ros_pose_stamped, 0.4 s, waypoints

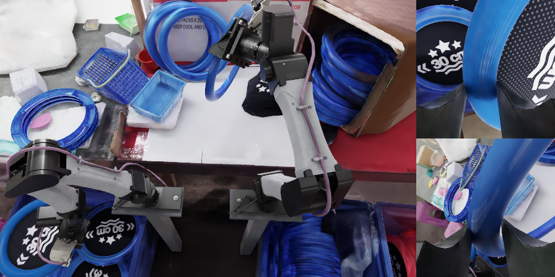R 274 -26 391, 72 65 -26, 35 -66 -67, 35. L -91 475 -131, -32 34 -89, 3 94 35, 35. Camera -308 -41 867, 54 5 -84, 5 -100 -3
right_pose: {position: {x: 0.2737, y: -0.0259, z: 0.3911}, orientation: {x: -0.794, y: 0.011, z: -0.445, w: 0.414}}
right_gripper: {position: 0.0352}
left_pose: {position: {x: -0.0909, y: 0.4748, z: -0.1309}, orientation: {x: 0.013, y: -0.971, z: -0.177, w: 0.160}}
left_gripper: {position: 0.0354}

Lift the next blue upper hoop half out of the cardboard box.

right_pose: {position: {x: 0.2663, y: -0.0226, z: 0.3897}, orientation: {x: -0.769, y: 0.041, z: -0.398, w: 0.499}}
right_gripper: {position: 0.0000}
left_pose: {position: {x: -0.0808, y: 0.4650, z: -0.1971}, orientation: {x: 0.003, y: -0.977, z: -0.147, w: 0.155}}
left_gripper: {position: 0.0000}
